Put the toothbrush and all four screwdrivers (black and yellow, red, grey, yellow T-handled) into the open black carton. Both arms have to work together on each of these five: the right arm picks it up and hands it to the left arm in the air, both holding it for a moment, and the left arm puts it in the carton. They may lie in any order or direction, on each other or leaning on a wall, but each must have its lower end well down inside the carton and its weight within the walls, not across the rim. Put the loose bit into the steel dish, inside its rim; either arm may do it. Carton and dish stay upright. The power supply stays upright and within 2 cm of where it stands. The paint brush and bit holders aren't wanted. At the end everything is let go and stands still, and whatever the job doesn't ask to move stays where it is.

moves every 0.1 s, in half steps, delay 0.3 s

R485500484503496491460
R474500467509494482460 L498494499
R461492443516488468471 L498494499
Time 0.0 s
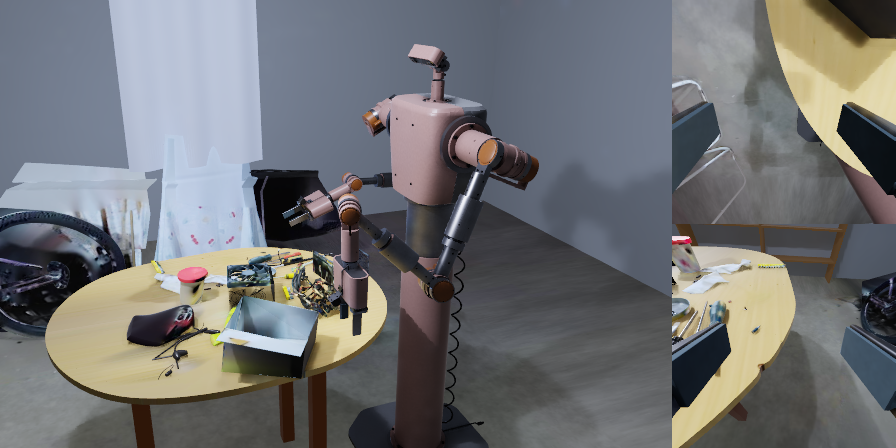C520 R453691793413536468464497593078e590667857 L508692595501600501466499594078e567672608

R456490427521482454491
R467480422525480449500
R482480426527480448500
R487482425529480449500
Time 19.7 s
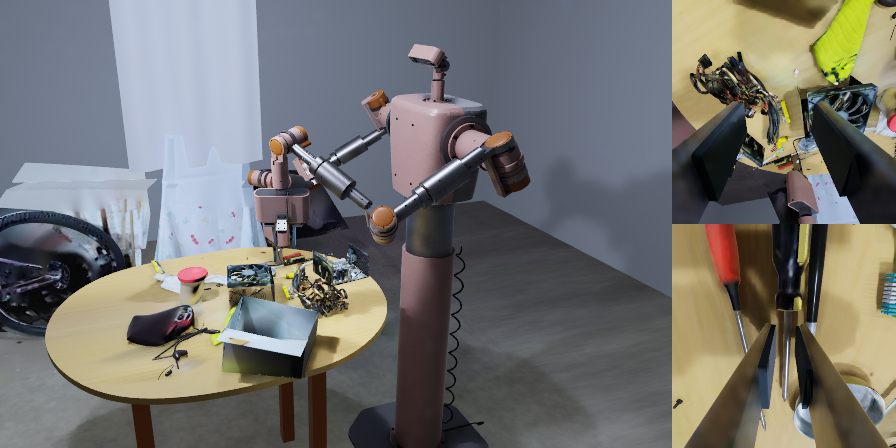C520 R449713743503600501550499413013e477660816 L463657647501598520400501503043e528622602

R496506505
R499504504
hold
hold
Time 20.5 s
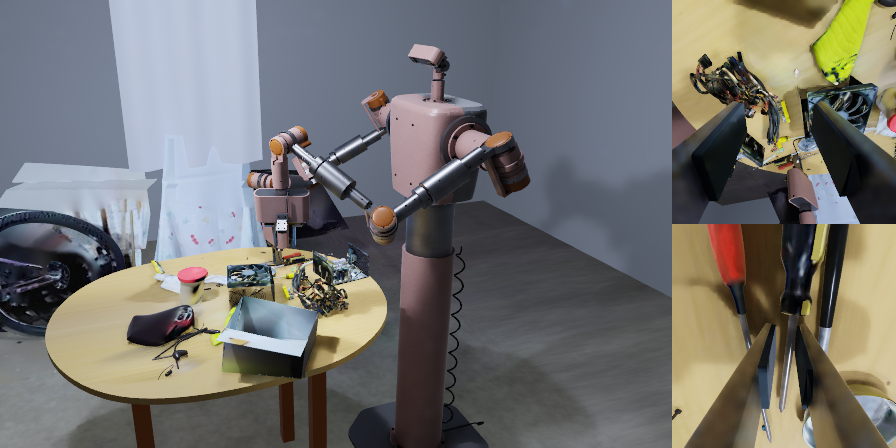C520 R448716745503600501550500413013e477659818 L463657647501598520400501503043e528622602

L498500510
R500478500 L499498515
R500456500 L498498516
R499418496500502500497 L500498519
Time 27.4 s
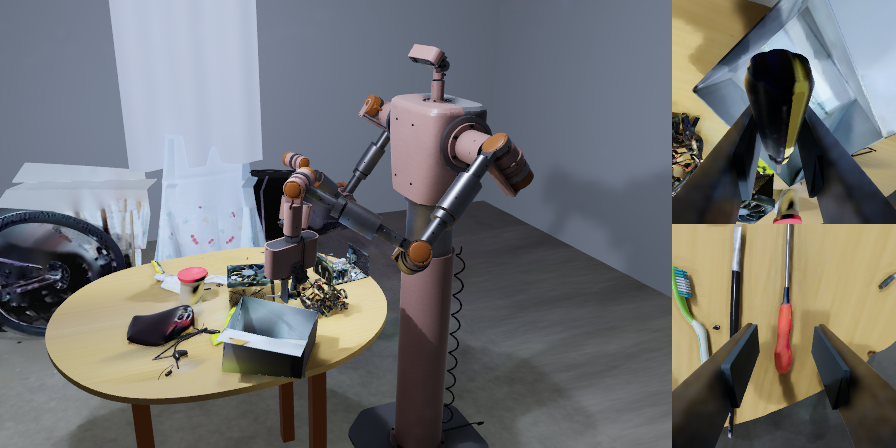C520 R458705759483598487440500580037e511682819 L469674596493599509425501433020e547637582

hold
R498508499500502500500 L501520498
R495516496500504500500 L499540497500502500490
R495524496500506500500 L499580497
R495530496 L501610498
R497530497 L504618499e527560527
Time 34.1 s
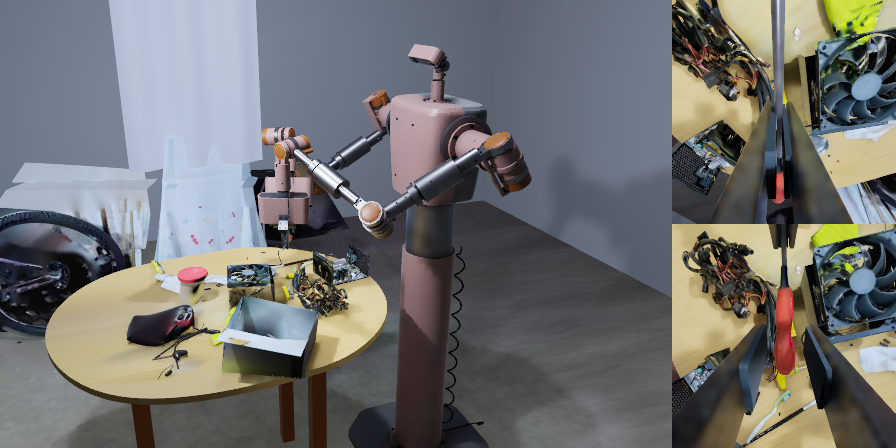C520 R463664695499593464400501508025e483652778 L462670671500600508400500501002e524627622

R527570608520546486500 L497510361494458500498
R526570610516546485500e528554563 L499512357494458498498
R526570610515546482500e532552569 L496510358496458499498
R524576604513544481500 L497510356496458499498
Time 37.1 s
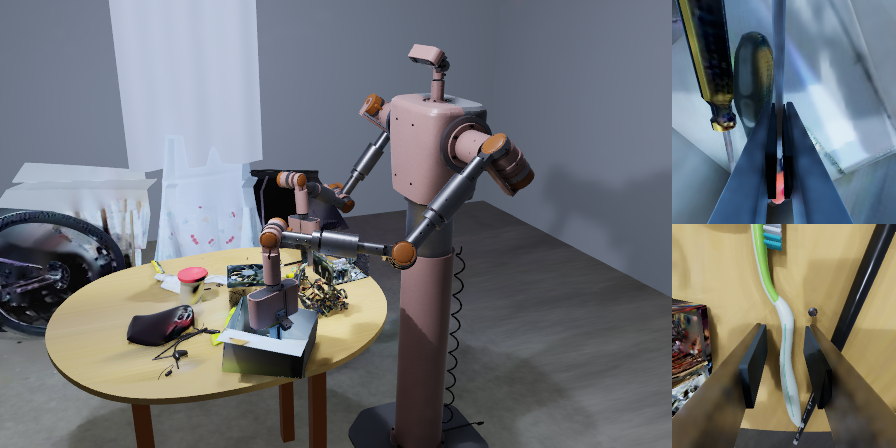C520 R475715744508599489436513576025e508681812 L461708595502600499431501428002e541643598

hold
R500500500500500500475 L498500499500500500535
R500500500500500500475 L498500499498500499535
R500500500500500500490 L500500500498500499521
R500500500500500500490
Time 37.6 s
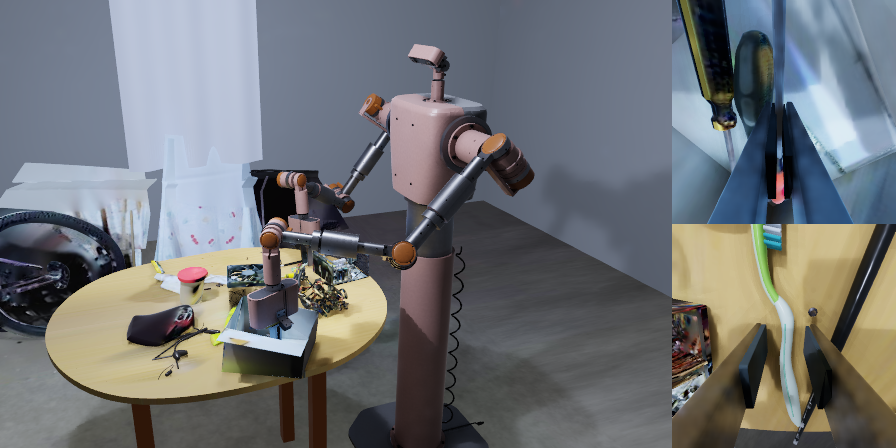C520 R475715744508599489436513576018e508681812 L461708595502600499430501428009e541643598

R500500500500500500490
hold
L500480500
L500458500
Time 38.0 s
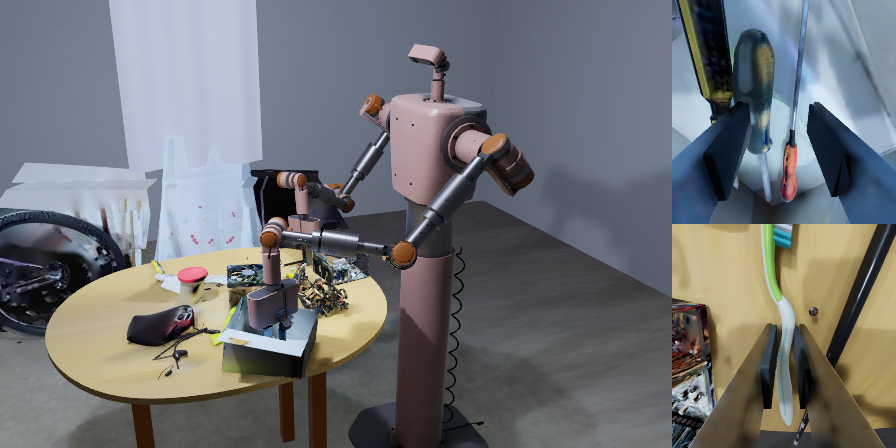C520 R475716744508599490436513576011e508681812 L460708595502600499430500428036e540643598

R500480500 L500418500
R500458500 L498386499
R497422490499496502490 L495366507501502503500
R494394481499492504490 L498360516501506503500
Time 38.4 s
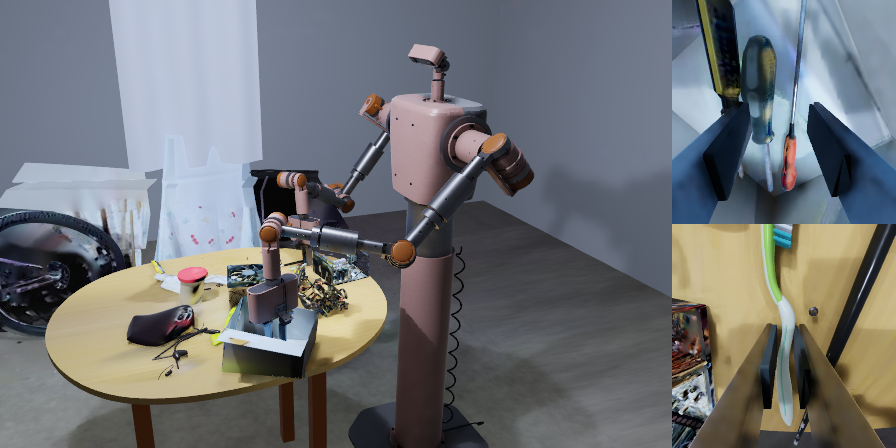C520 R475715744508599490436513576011e508680811 L461702596503600498430501429036e539641597

R482398438493476512490 L500384558505518504500e473474527
R472410401489460517490 L501404596506530506500e474492544
R471424381487450519490 L504440629508538507500
R468432376486448521490 L506464641510542508500
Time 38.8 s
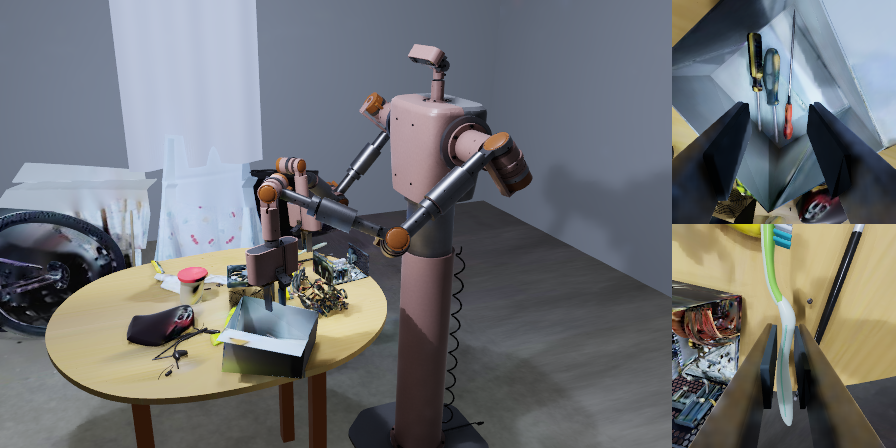C520 R474700741507599490432512572011e501676804 L461676598502600499428501431036e535633597

R471438375485450518490 L507474645511544506500
R472438373482450515490 L508476643509544503500
R473440382481454512490 L509474646509544503500
R474442390481458510490 L509474646511542504500
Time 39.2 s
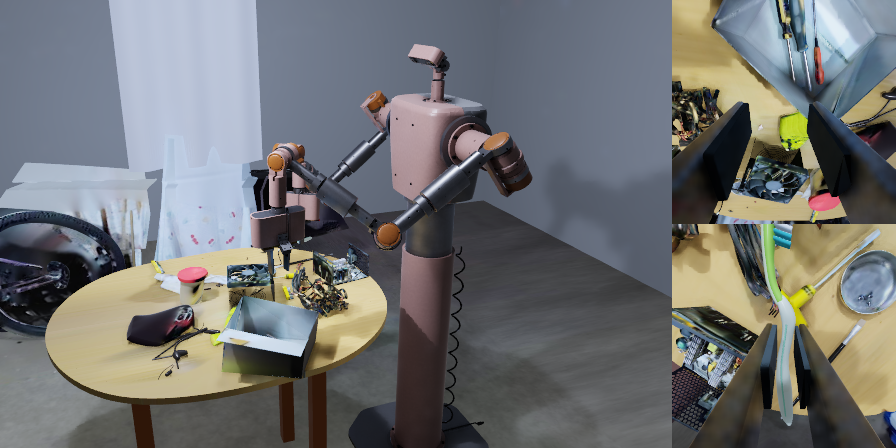C520 R468685718498598481410506543011e490665790 L461664623497600505412500453036e531633606

R481458419487470508490 L510476644512542502500e478474543
R488470445492480505490 L510478644510544502500e475464540
R494486475495490502490 L507514611506532500500
R498496493 L506550583504520499500
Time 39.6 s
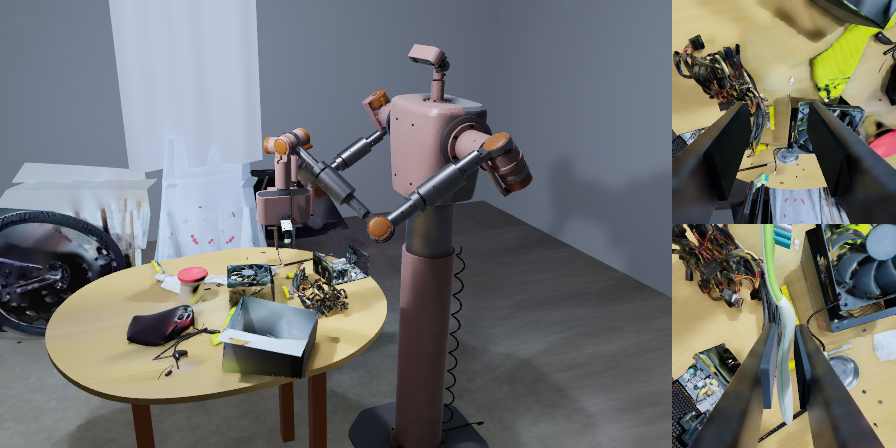C520 R463673695498595468401501511011e484654780 L463659653498599514402501482036e527633618

L506562547503510499500e506516496
L503556520e506508477
L501532503
L500510500
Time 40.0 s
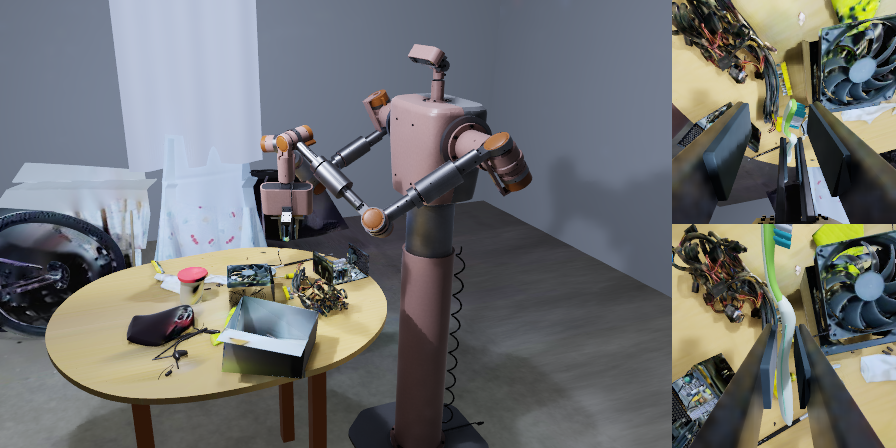C520 R462671689498594465400500504011e482651777 L464663675500598519400500504036e525631624

hold
hold
hold
hold
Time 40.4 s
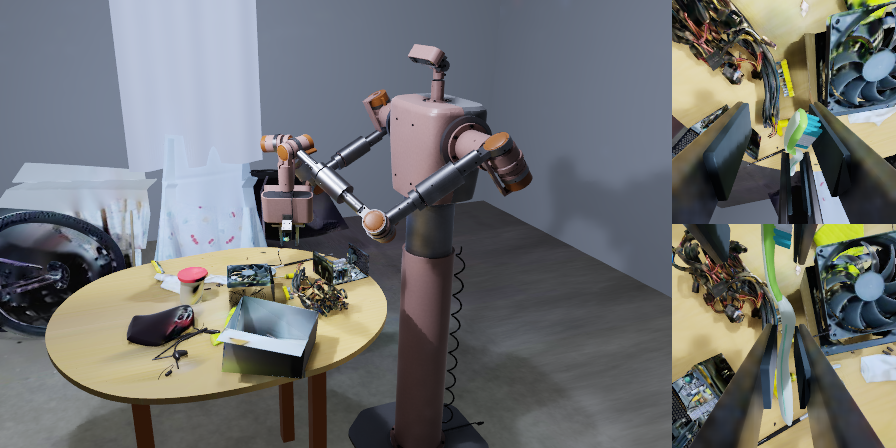C520 R462671689498594465400500504011e482651777 L464668676501598519400500504036e525632622

L496500501500500500463
L489500500500500500463
L492500499500500500483e495484490
L498500499500500500492e497486486
L501500498500500500492
L500500500500500500492
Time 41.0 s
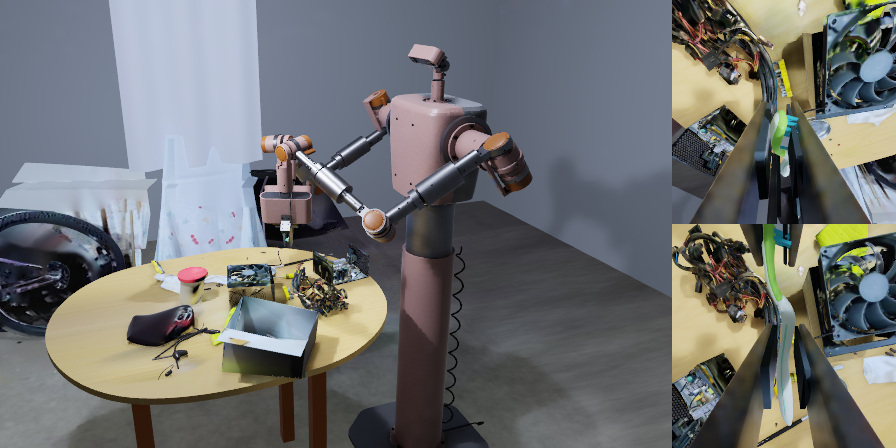C520 R463671689499594465400500504011e482651777 L463669676501598519400500504008e525631622

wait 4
R501500498500500500514
R500500500500500500514
R500500500500500500508
hold
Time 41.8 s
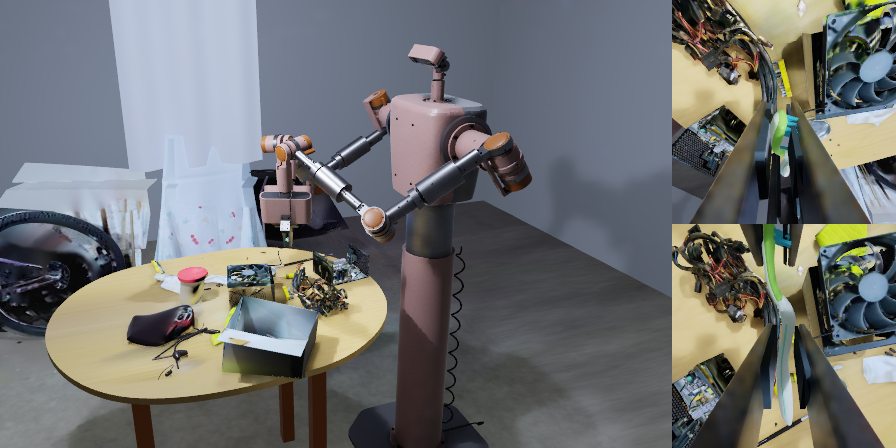C520 R462671689499594465400500503013e482651777 L463669676501598519400500504008e525630621

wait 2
R502482507
R502464513
R497454525499512502500 L502500482500496500492
R495454537499522502500 L503502463500492500492e507494458
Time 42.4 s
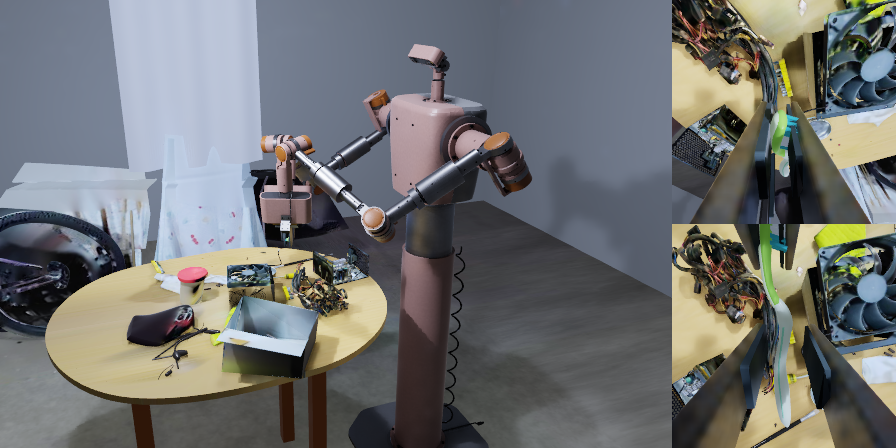C520 R462670689499594465400500504024e482651777 L463669676501598519400500504008e525630620

R491496537496538505500 L504504429501486498492e518500434
R486538533495554509500 L506506402500480500492
R490558533497556508500 L507508386502476501492
R492558533497556508500 L508508371502474501492
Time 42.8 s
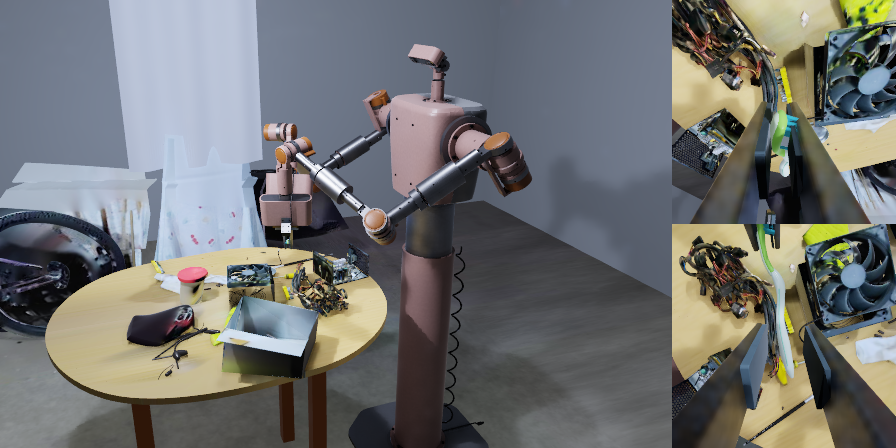C520 R462663695493593465401499517024e482651778 L464670671501598519400501500008e526630615

R492558533499556508500 L510508367502470501492
R492558533499556508500 L510508367502470501492
R490560533501556509500e525530518 L510510367500472500492
R492560533501556509500e521522514 L510508367500472500492
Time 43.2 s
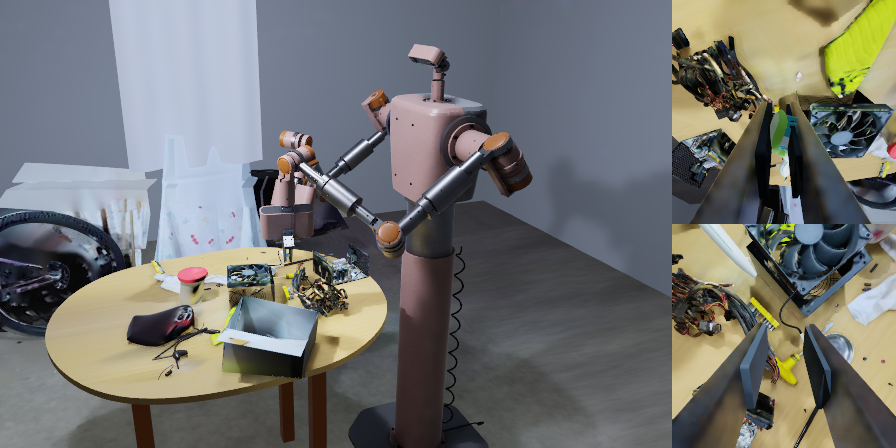C520 R458673702474592469418495557024e488660783 L465671648496598520402500482008e533633600

R490564533503554510500 L510508367502472501492e545516452
R492570533505554508500 L509508369502472501492e541514462
R495590526504544506500 L509508380503474499492
R498604516503530503500 L509506388500476500492
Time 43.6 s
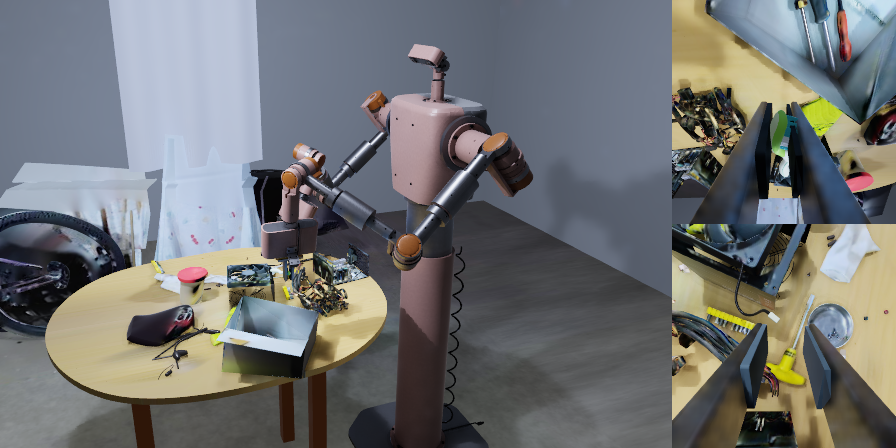C520 R455686710456589487455491589024e496668786 L467672618492598520408500460008e544635585

R502588511504514501500e518518521 L507504417500482500492
R504562506e503510520 L506504443500488500492
R501528503 L501502473500494500492
R499508504 L501500492
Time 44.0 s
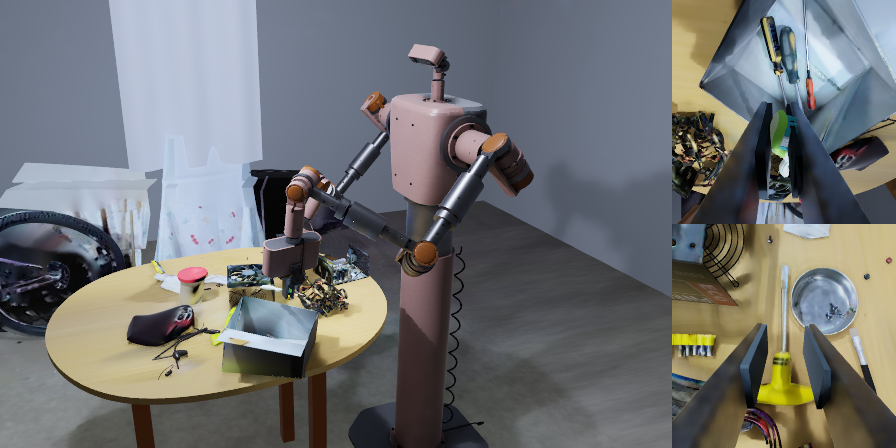C520 R454703713452587499477489597024e502672787 L469673598489598519415500447008e550636579

hold
hold
hold
hold
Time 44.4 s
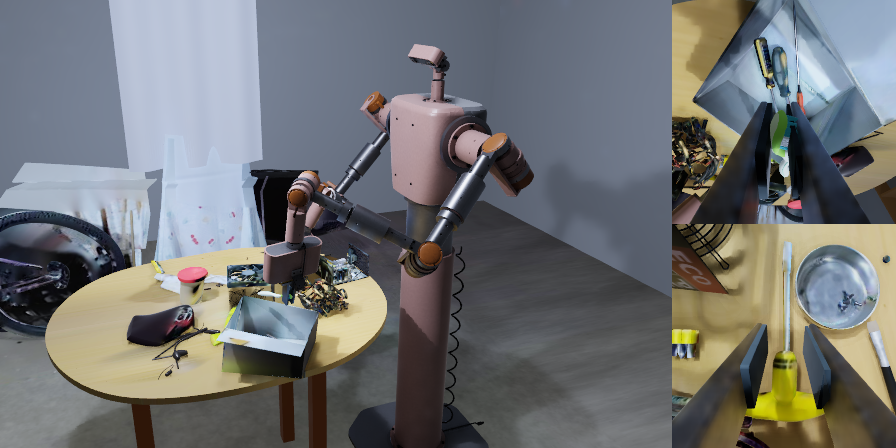C520 R454708713451587500477488597024e503673789 L469674593488598518417500444008e552636577

R498506499500500500494 L501514503500490500492
R494512500500500500494 L504526506502480501492
R492514499 L506568506502480501492
R491516501 L506604506500480500492
R491518501e484496509 L507614505500488500492
R491518501e481494510 L505608504e523556530
R489514502 L504582501e513540528
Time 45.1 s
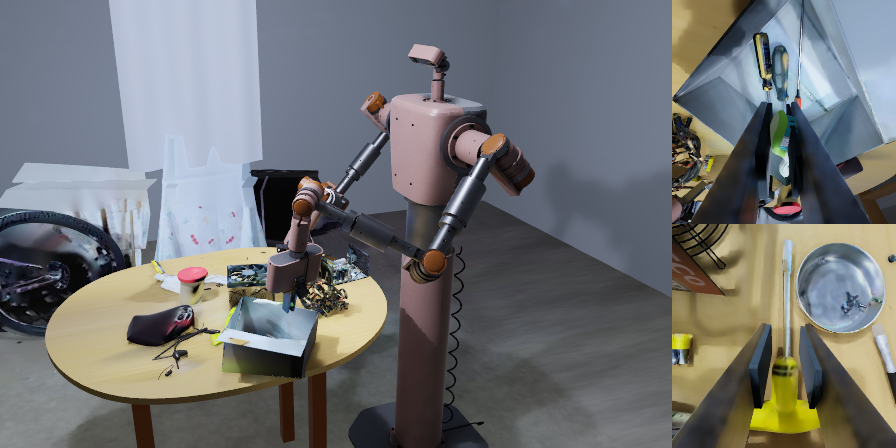C520 R453710713451587499477488597018e502673789 L469683593485597517425500434008e556642578

R491512501 L501558503
R496508501 L500528500
L502508501
hold
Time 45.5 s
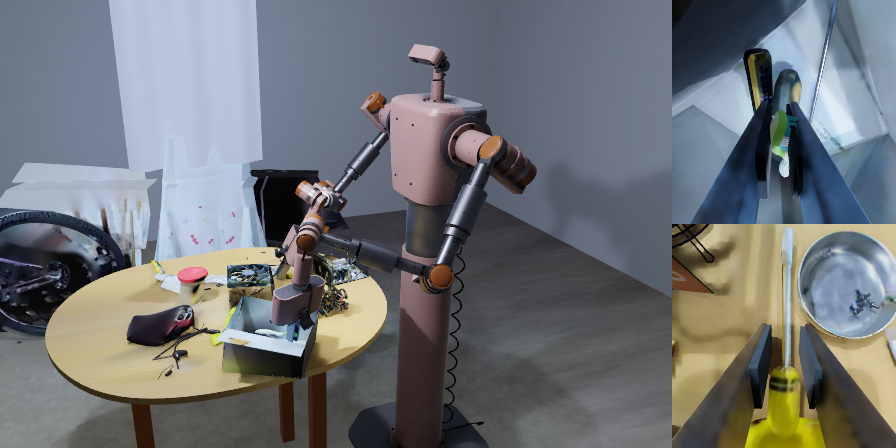C520 R451714714451587500477488597018e501673791 L471703594485597517427500431008e561652582

hold
hold
R500500500500500500482 L500500500500500500523
R500500500500500500482 L498500499500500500523
L500502500500500500514
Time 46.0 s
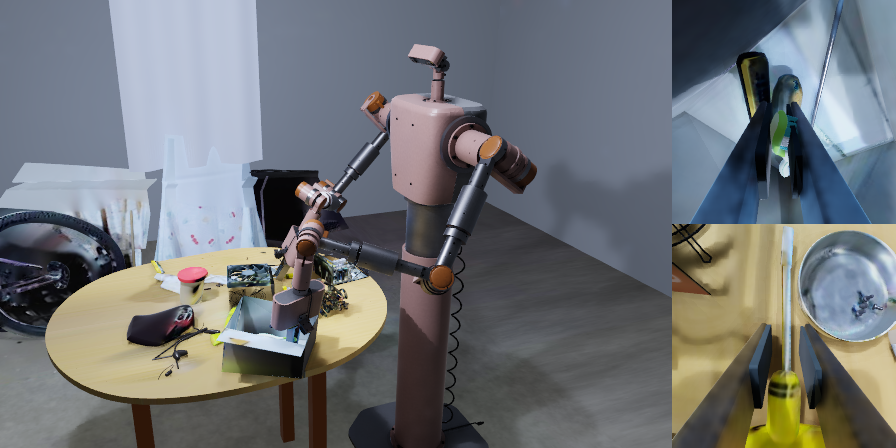C520 R451714714451587500477488597018e501673791 L470704594485597517427500431008e561653583

hold
hold
hold
L500486500
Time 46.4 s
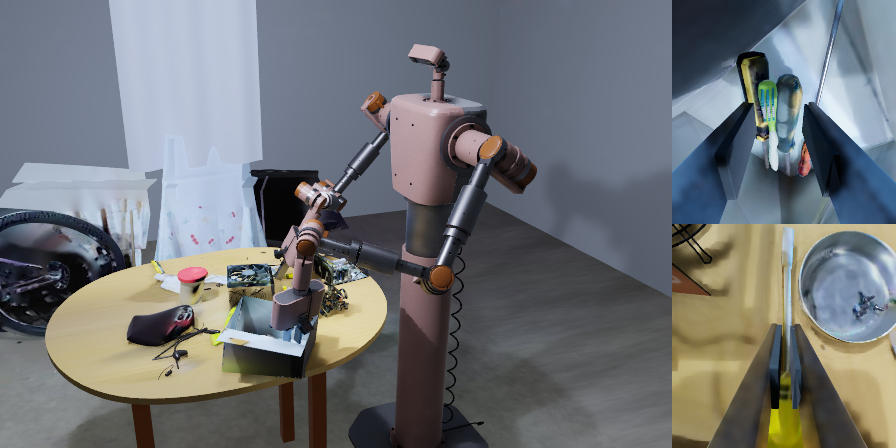C520 R451714713451587499477488597005e501673791 L470704594485597517427500431030e561653583

L500472500
R499490502 L500450500
R498478506 L498432499
R487472531 L496410501
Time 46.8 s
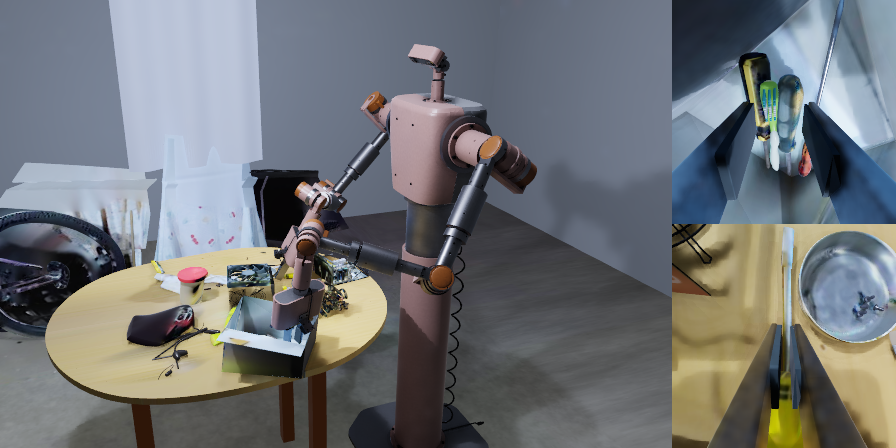C520 R451714713451587499477488597005e500673791 L471703594485597517427500431030e561652582

R475468557e470496549 L497398501
R478426543e460482524 L496394518500506500500e457468512
R491382514 L495400532500510500500e451470525
R502362484496486501496 L489420566499518502500
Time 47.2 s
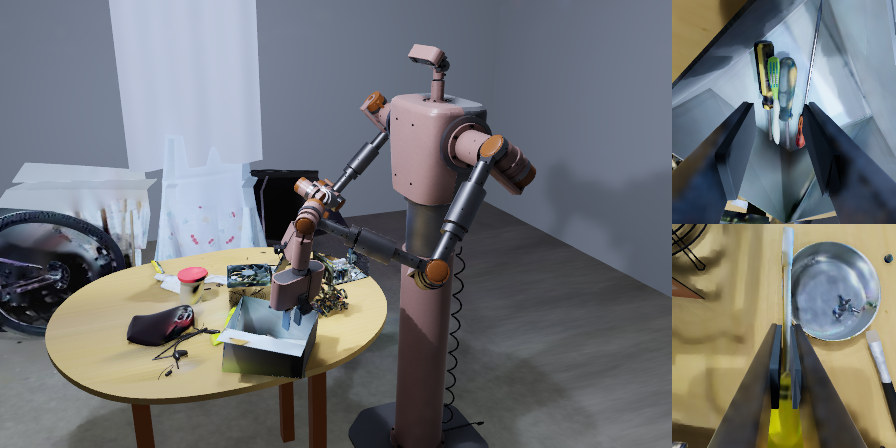C520 R450710718452588500477488597005e498672793 L470689594485597517427501431030e557647581

R507366469494472498496 L487442589499526502500
R514402456494456498496 L486466603500530500500
R518438445494444498496 L487480606500532500500
R522466444495440496496 L488486609500532500500e456496563
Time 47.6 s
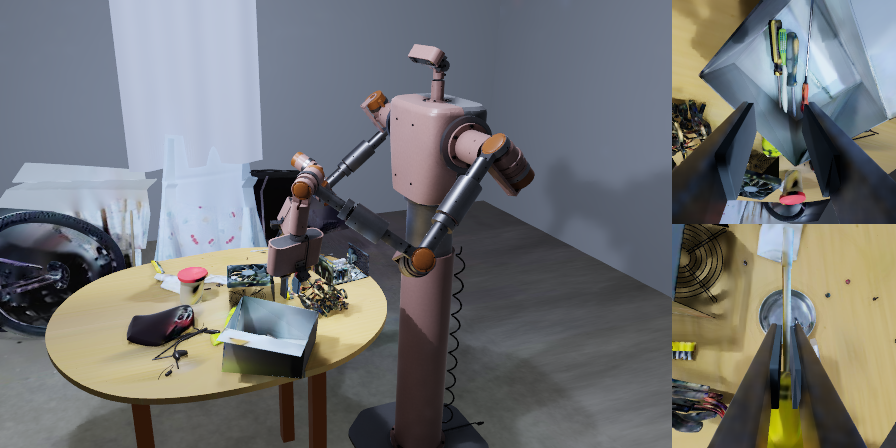C520 R448688721453588497471488595005e490666793 L469670602487598517422500438030e548641585

R520478445493440495496 L488486609498530499500e457496567
R522484446496442494496 L488486610500530500500
R523484449496442494496 L490488611500532500500
R523484449496442492496e491488488 L489488607498530499500
